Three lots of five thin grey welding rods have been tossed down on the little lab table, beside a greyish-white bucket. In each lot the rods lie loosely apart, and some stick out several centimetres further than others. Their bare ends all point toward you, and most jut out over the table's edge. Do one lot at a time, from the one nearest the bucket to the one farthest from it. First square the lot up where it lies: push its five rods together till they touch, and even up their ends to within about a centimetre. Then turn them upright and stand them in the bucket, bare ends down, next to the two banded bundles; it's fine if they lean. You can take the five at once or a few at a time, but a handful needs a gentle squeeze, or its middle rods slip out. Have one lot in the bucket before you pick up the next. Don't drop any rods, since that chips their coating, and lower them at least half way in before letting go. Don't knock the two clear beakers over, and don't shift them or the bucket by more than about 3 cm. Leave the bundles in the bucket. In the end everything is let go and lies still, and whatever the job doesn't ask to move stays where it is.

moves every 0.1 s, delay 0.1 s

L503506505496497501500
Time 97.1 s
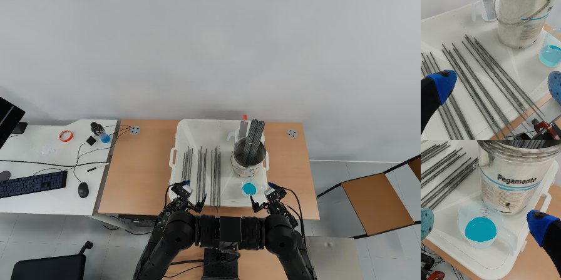C562 R555765326457540581587493549093e578727232 L486761326559536573578499438093e446726238

L507512510493495502500
L513515516490492502500
L515517520488490503500
L518517521487490502493
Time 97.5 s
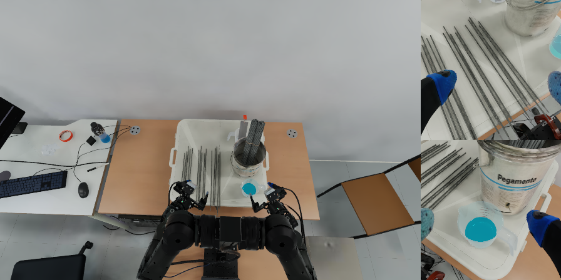C562 R555765326457540581587493549093e578727232 L487768330549550572584497445093e448731241

L518517522488490502493
L517518522488490502493
L517519521487490503500
L518519521486490503495
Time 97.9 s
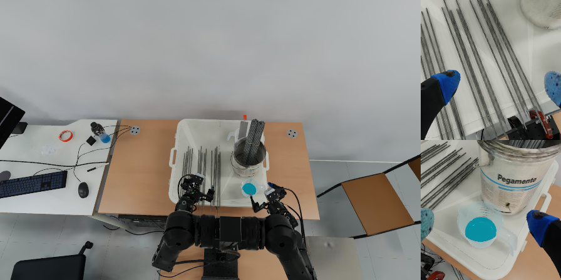C562 R555765326457540581587493549093e578727232 L492777337534566567591494459085e457741251

L519519522487490502500
L519519522487490502495
L519520521486491503500
L519521521486491503500e518505545
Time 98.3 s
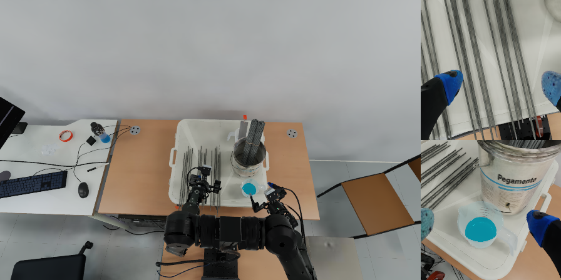C562 R555765326457540581587493549093e578727232 L497786344519581556597495475080e468748265

L519522521486490503500e515501546
L514524517488492504500
L512522513490494503500
L508520509492495502500
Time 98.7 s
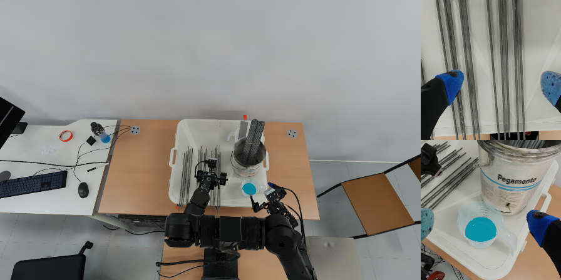C562 R555765326457540581587493549093e578727232 L502796351507590543599498488079e475749280

L507514508494496501500e502495522
L506512506496497500495e497495519
L504509505497499501495
L499510503497498502500
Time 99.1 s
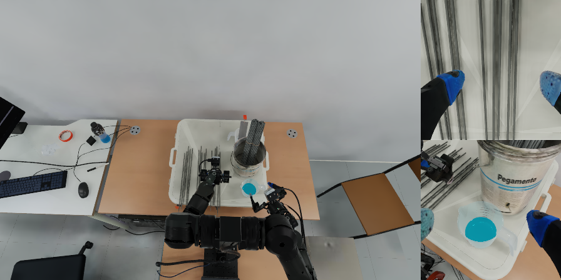C562 R555765326457540581587493549093e578727232 L505801353504593535600499493076e477747287

L502508502
L503507502498499499500
L506506502498499499500e500497510
L505506503498498500500e500496511
